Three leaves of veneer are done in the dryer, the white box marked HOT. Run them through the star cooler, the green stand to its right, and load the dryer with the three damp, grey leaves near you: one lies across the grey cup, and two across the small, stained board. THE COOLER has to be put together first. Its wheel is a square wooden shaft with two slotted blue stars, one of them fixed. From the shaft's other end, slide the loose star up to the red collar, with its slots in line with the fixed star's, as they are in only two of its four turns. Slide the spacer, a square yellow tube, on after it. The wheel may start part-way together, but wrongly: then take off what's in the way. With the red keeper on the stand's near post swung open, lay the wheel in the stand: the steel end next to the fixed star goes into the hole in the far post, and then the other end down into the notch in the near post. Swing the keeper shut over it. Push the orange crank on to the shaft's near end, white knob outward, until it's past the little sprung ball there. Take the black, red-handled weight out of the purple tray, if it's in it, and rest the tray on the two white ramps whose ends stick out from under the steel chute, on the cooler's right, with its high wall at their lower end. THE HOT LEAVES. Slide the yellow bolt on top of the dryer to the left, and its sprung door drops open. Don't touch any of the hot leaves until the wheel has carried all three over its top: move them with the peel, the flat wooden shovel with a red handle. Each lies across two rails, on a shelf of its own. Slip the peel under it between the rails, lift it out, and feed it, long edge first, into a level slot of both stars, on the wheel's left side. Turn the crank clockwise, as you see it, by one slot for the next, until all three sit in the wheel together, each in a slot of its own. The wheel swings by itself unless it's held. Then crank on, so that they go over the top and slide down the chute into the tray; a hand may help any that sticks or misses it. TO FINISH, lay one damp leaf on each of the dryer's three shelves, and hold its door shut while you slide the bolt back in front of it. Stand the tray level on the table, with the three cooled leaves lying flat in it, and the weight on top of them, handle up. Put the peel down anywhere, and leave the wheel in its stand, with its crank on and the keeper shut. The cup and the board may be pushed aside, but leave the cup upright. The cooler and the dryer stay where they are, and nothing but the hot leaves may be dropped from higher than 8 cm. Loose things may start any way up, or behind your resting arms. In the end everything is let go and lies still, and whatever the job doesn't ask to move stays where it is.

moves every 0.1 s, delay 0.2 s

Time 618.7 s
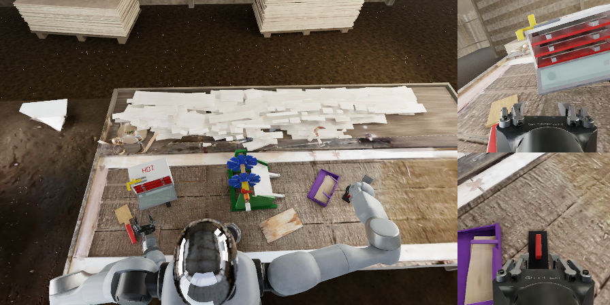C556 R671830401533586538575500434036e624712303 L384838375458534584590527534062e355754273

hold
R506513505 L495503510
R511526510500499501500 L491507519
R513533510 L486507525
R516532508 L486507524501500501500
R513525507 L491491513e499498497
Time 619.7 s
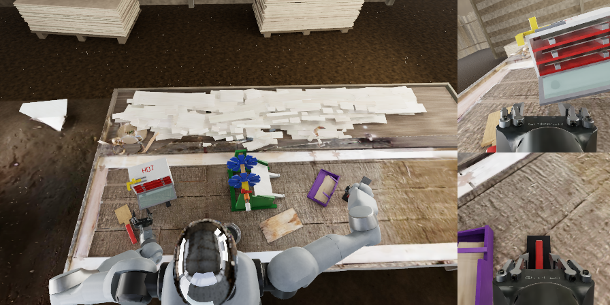C556 R677844407532587539576501435031e617721319 L380836383459533585590527533062e354753274

R499501500500500500489 L498467510
R498501500500500500489 L496469516e494486498
R498501500500500500489 L494469520e495488499
R498501500 L492474523
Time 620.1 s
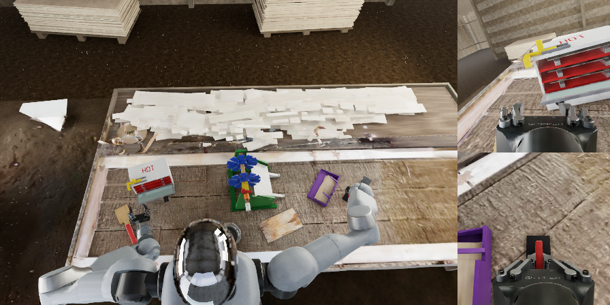C556 R678844407532587538576501435012e617722320 L379825384459534585590527533062e350746274

R499501500 L491477526
R499491500 L490481528
R498480500 L490486527
R500471502 L490492522
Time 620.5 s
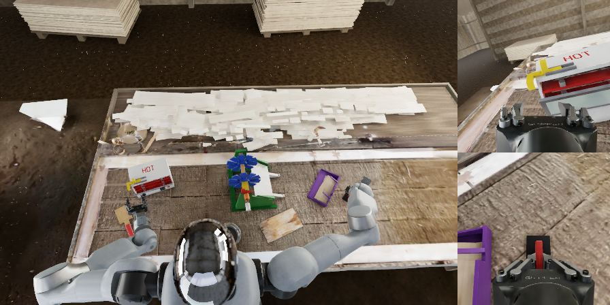C556 R677844407532587538576501435012e617721319 L376815394459534585590527533062e349743275

R499471502 L491495518
R498474502 L499498512
R499478501 L505498507
R499483501 L508498505e505512498
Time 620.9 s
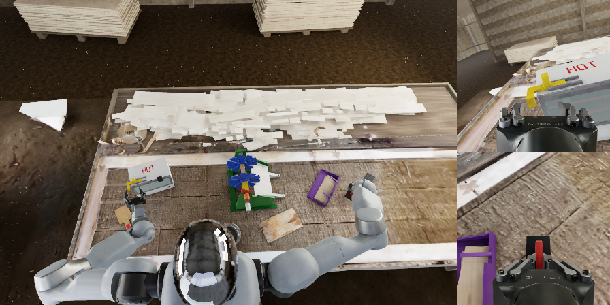C556 R677835407532587538576501435012e620716315 L374812401459533585591526533062e349743277

R499490501 L505498504e504508497
R499496502 L506498505
L507498505
L508497505
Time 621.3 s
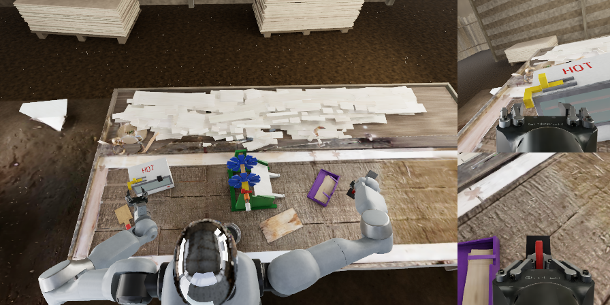C556 R677829407532587538576501435012e621713311 L376813403458533585590527534062e351747277

L507497505
L507497504
L507497503
L507497502
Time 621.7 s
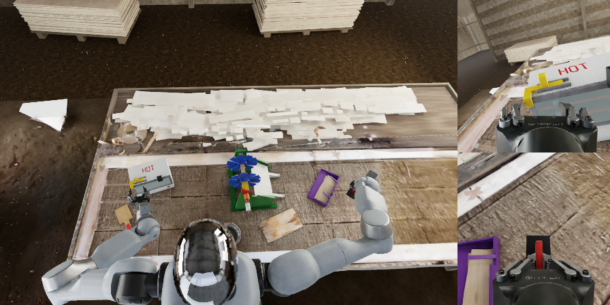C556 R677829407532587538576501435012e621713311 L379813404458533585590527534062e352750278

L508498502
L505499501
L503499501
L503499501
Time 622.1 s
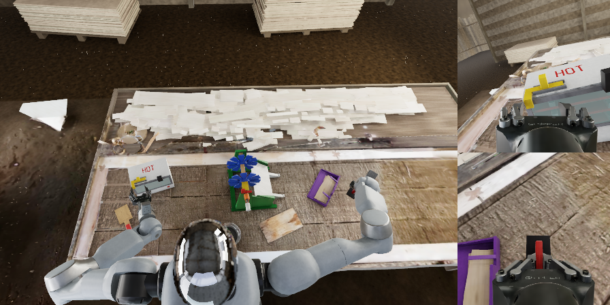C556 R677829407532587538576501435012e621713311 L380812404458533585590527534062e353751278

L503499501
L503499501
L503499501
L502499501
L502499501
L502500501
L502499501
L502499501
L502499501
L502499501
R487494504500498500490 L506496490
R474487508500497500490 L510493479
R464484511501496501490 L511493472
R474490507501497501490 L504499479
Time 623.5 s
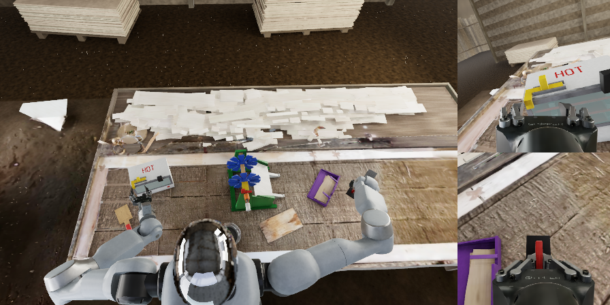C556 R675827408532587538577500436012e622712310 L382810402459532585590526534063e352751278

R474496507500497501490 L505494478
R470499507500497500490 L507487473
R464499511501496500490 L511485470e496490485
R472499508501497500490 L507490479e499495486
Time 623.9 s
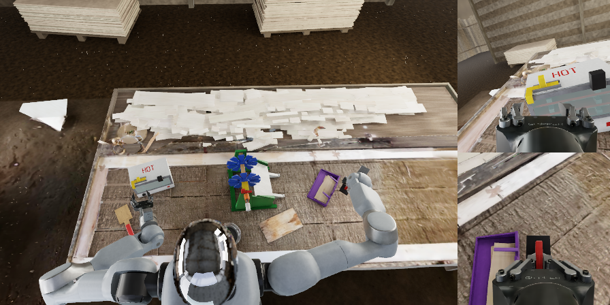C556 R664823411530587540579501439012e622710308 L386806394459532585590526534063e351747275

R479504505500497500490 L504491483
R481506505 L502490485
R482508505 L503490486
R484508504500498500490 L501492488
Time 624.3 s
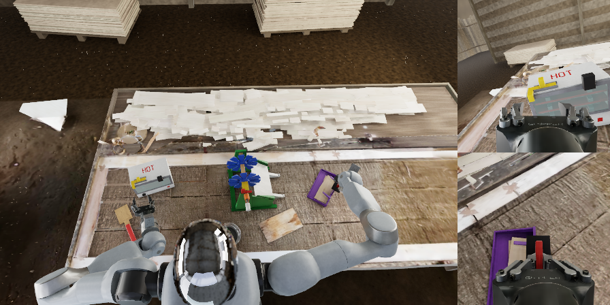C556 R654823414529586542581501442012e622709308 L390801386459532585591526533063e350745272

R487506503 L500494490e501499488
R490505501 L499496491e502501487
R492504501500498500490 L499499492
R492504501 L498499494
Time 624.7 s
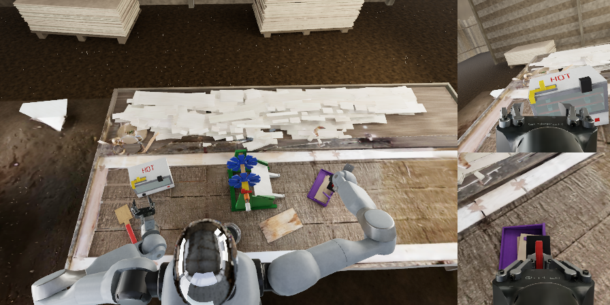C556 R649826416528586542582501443012e622710310 L392797382459532586591526533063e349743270

R493504501 L497499494
R493504501 L497498494e502501489
R493504501 L497498494e503503487
R495503500 L498501495
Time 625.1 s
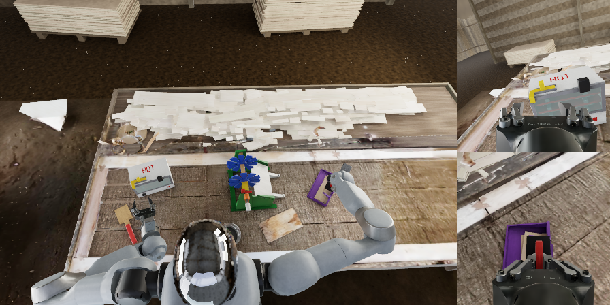C556 R647826417528586543583501444012e621710310 L393795380460532586591526533063e349743268

R496503499 L497502497
R498502499 L496503497
R499502499 L496503498
L496503498
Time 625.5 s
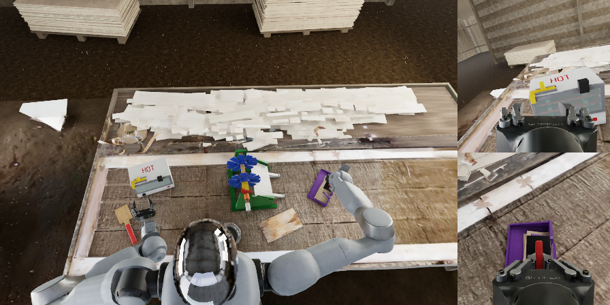C556 R645827417528586543583501444012e621710311 L393794379459532586591526533063e350744265

L496503498
L496503498
L496503498
L496503498
L496502499
L497502499
L498501499
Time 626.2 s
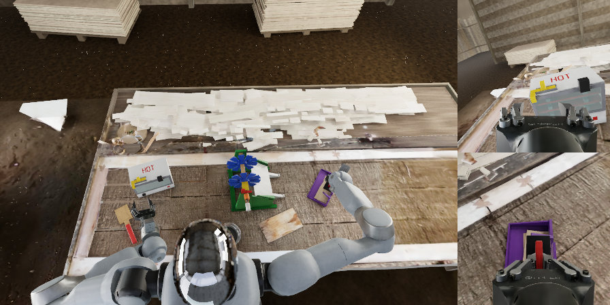C556 R645827417528586543583501444012e621710311 L393795379459532585591526533063e350744265

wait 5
R499511500
R499520500
R500519498
R503515498
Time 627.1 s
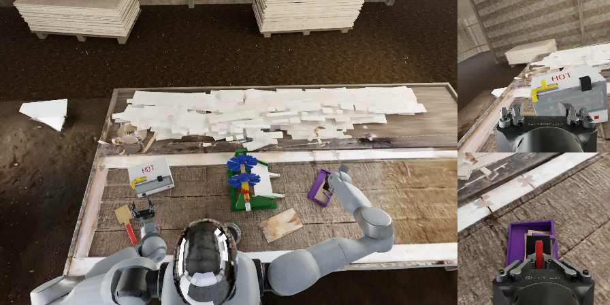C556 R644830417527586543583502445012e621711312 L393795379459533585590526534063e350744265

R502513500
R501513499
R502511499
R503508499
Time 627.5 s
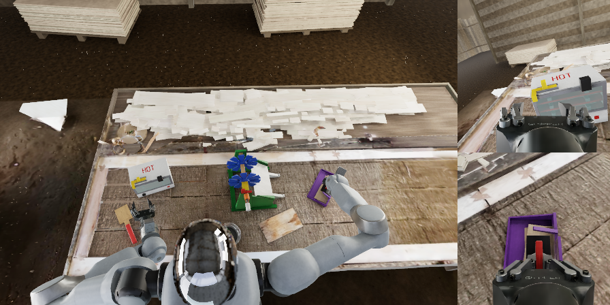C556 R644836417527586543583501445012e619713315 L393795379459533585590526534063e350744265

R502506499
R502505499
R502506500
R502506499
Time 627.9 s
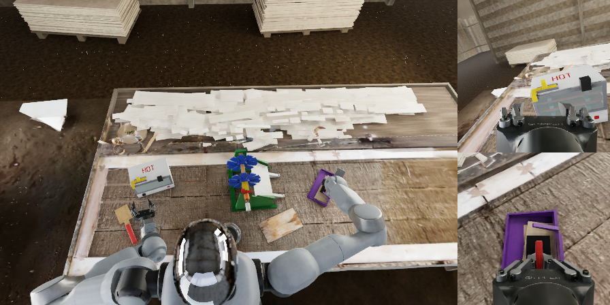C556 R644839417527586543583501445012e619714317 L393795379459533585590526534063e350744265

R502506499
R502503499499500499514
R502501500499500499513
R502500499500500500511e501504497
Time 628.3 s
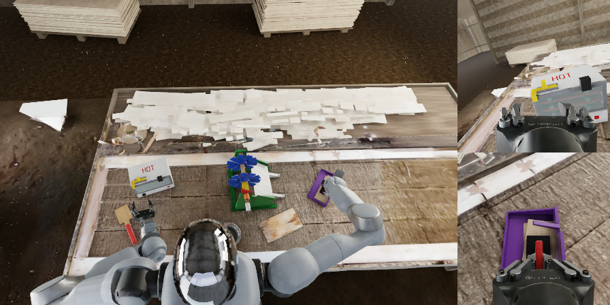C556 R644841417527586543583501445012e618715318 L393795379459533585590526534063e350744265

R502501498e502504496
R503502496
R502502496
R503501497
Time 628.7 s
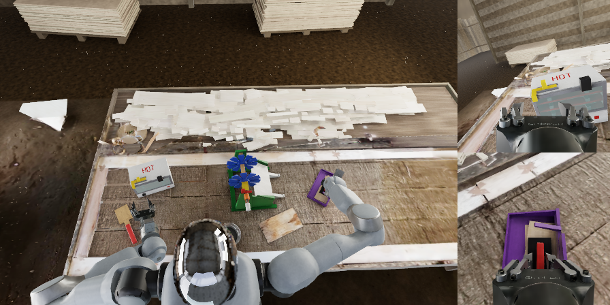C556 R644841418527586543584501445024e618716318 L393795379459533585590526534063e350744265

R503501496
R503501496
R503501497
R502501497
R502501497
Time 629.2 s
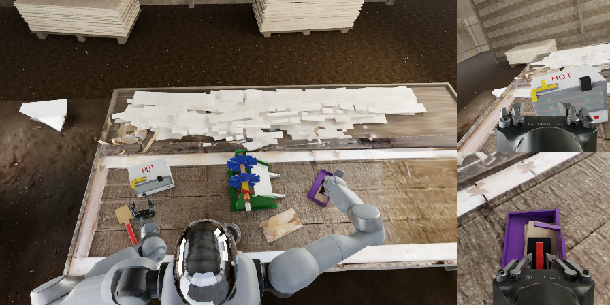C556 R644841418527586543584501445024e618716318 L393795379459533585590526534063e350744265

R502501497
R502501497
R502501497
R502501497
R501501498
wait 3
